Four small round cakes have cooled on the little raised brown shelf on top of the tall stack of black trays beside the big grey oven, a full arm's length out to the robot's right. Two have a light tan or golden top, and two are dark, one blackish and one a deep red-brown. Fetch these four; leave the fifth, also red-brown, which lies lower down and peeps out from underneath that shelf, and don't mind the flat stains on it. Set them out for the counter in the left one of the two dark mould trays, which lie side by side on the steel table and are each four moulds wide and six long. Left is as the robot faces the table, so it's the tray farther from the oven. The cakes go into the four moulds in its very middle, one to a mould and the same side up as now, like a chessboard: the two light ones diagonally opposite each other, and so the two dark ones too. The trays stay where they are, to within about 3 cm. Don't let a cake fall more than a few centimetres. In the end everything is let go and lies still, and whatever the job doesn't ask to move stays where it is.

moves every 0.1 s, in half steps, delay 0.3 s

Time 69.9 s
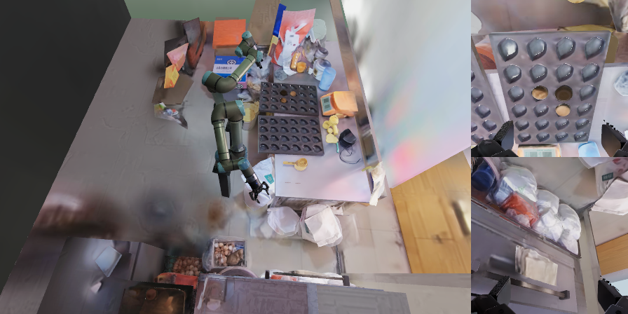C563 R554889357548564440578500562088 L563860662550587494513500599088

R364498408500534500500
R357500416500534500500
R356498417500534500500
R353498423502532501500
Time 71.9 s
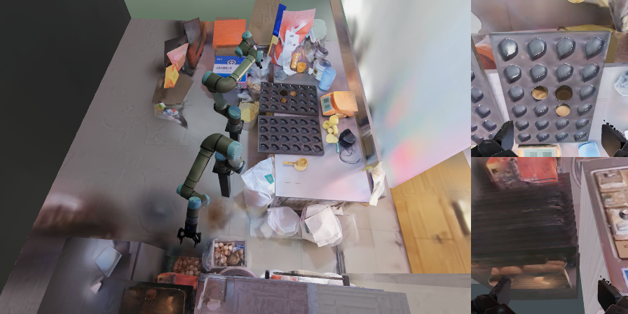C563 R427886278482564425597500477088 L563860662550587494513500599088

R386526384500512500500
R393534380503510499500
R397536376501508498500
R415542386501506498500
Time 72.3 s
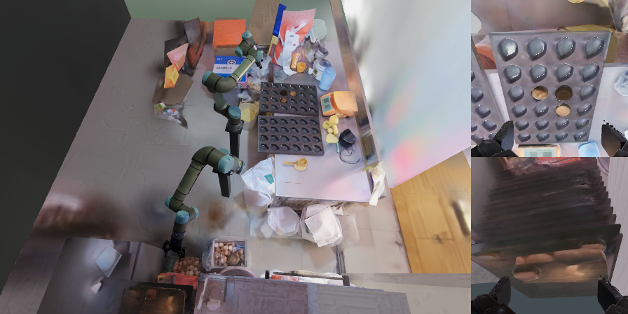C563 R406887258475564427595500468088 L563860662550587494513500599088

R428544396
R452540425
R468532443
R487522474
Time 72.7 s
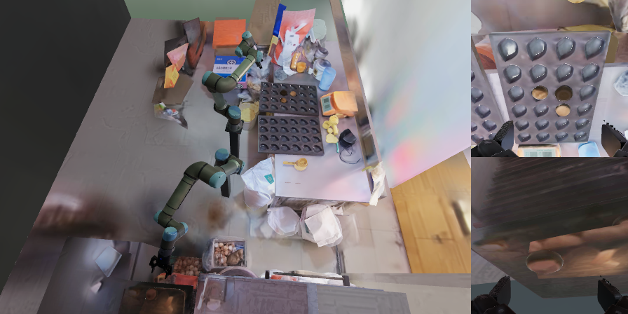C563 R388893237472564429593500463088 L563860662550587494513500599088

R494512485
R503508499
R503506499
R503508499
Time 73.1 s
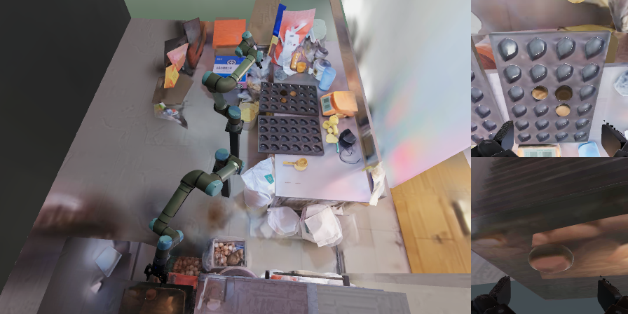C563 R382897228472564429593500463088 L563860662550587494513500599088

R503506499
R501506498
R501504498
hold
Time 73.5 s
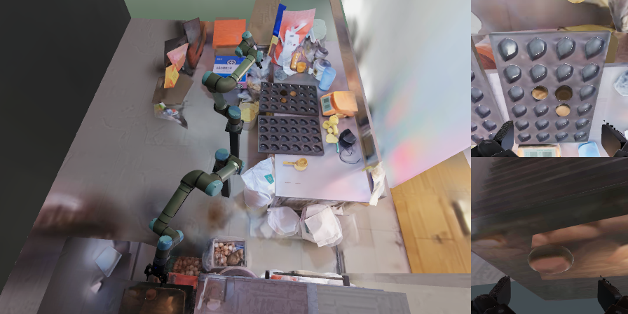C563 R382897228472564429593500463088 L563860662550587494513500599088

hold
hold
hold
R496516491
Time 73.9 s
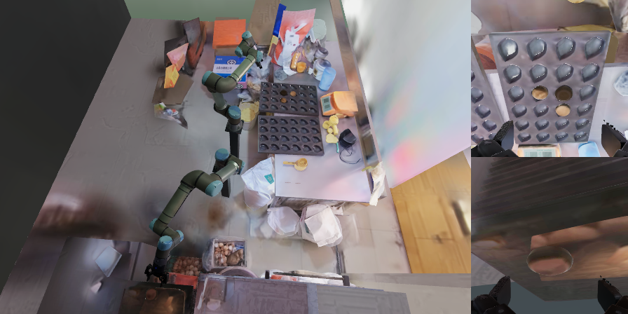C563 R383897228472564429593500463088 L563860662550587494513500599088

R491532483500502500500
R479558459
R473568441
R472560436
R477542443
R482520458
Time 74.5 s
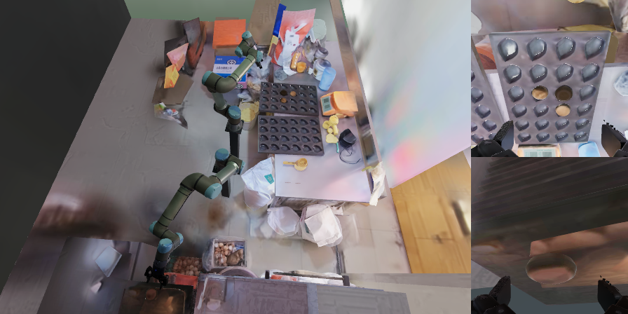C563 R380904223471564429593500462088 L563860662550587494513500599088

R486512464
R492504482500500500460
R496498491500500500460
R500498500500500500460
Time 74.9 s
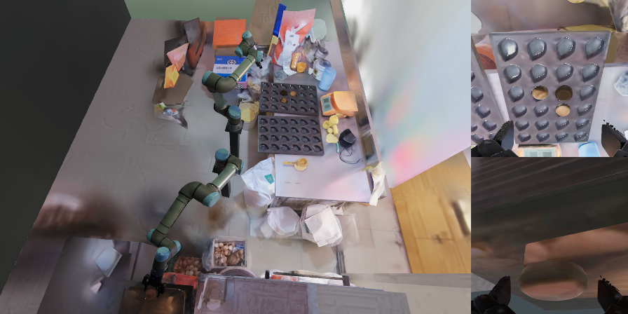C563 R376911213471564429593500462088 L563860662550587494513500599088

R500498500500500500460
R500500500500500500467
R500500500500500500467
R502486501500500500467
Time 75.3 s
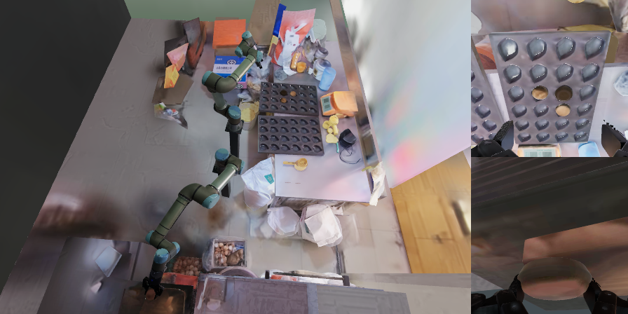C563 R375911212471564429593500462063 L563860662550587494513500599088

R502474501
R503452504
R502436505
R503440506
R503452506
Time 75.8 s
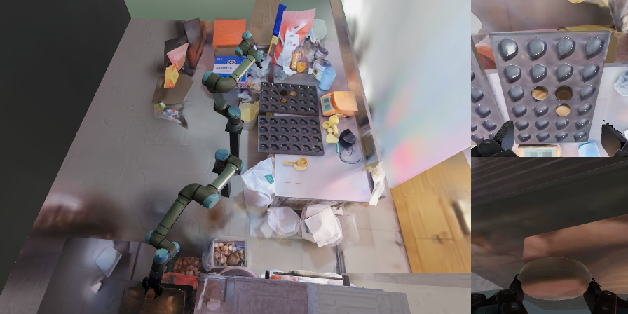C563 R376909212471565429593500462063 L563860662550587494513500599088

R500472504
R501484503
R499496502
R499496502
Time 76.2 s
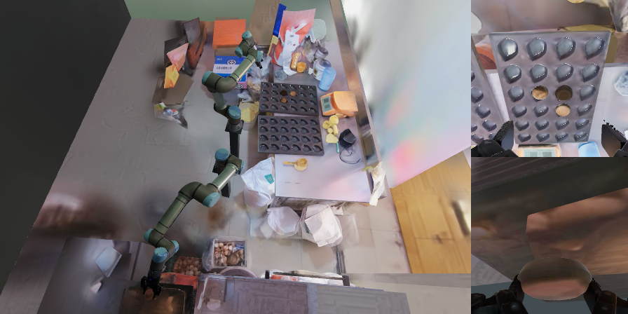C563 R376901213471565429593500462063 L563860662550587494513500599088

R499494502
R499492502
R498496499
R498498499
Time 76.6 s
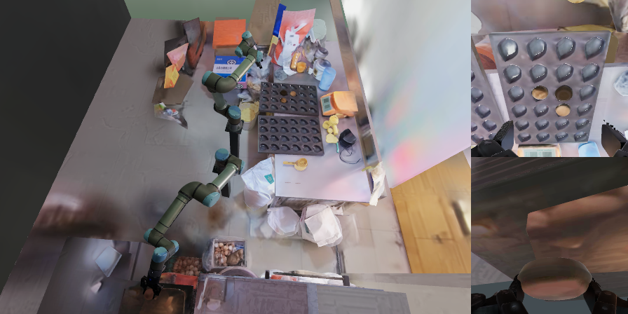C563 R376900213471565429593500462063 L563860662550587494513500599088

hold
R499506502
R500504500
hold
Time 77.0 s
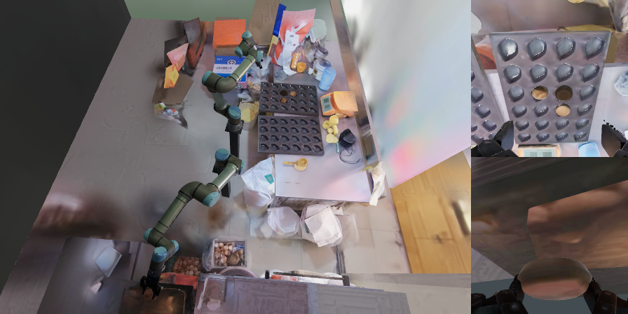C563 R376899213471564429593500462063 L563860662550587494513500599088

hold
hold
hold
R509494517
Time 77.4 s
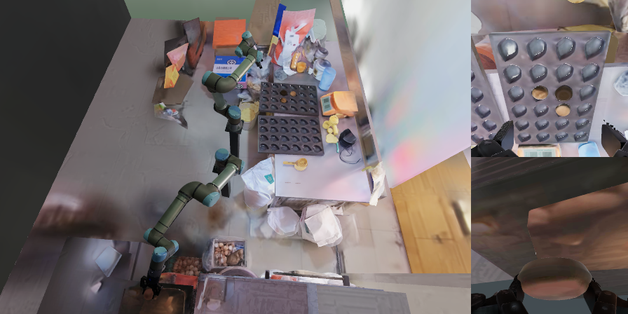C563 R376899213471564429593500462063 L563860662550587494513500599088

R517486535
R537470569
R547456588
R568452616499496502490
R579450624
R593456632499492502490
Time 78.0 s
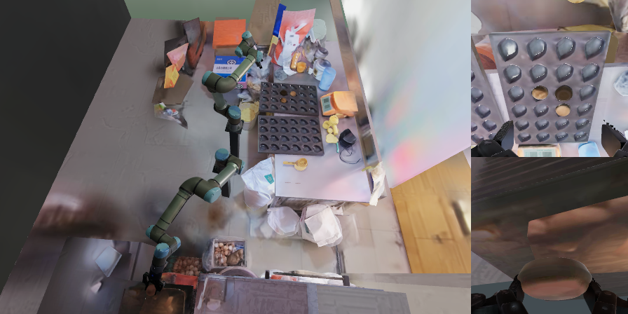C563 R380898221471565429593500462063 L563860662550587494513500599088

R596460627500492500490
R605470623500488500490
R608472622498490499490
R616480617497488501490
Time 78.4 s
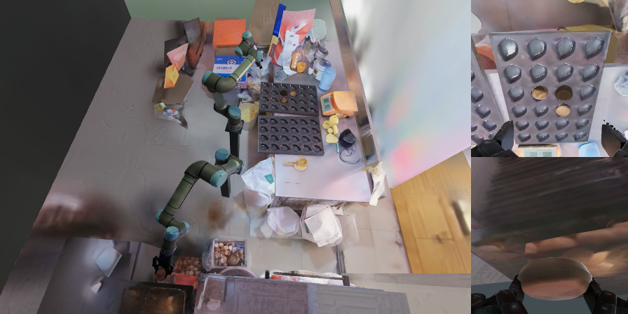C563 R395891243473565429594500465063 L563860662550587494513500599088

R619482615497486501490
R624488610499484502490
R625490609500484500490
R630492604500482500490
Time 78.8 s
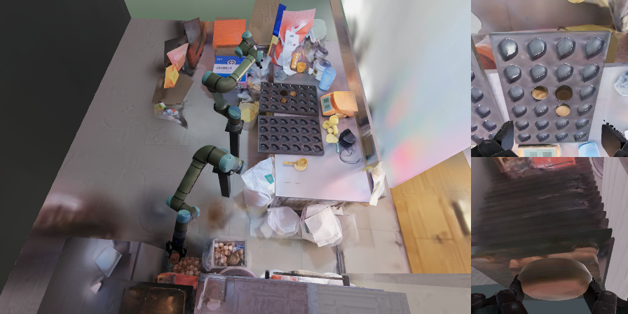C563 R414887265479565427596500472063 L563860662550587494513500599088

R631496601500480500490
R636498597499478502490
R636500592499478502490
R638500589500478500490
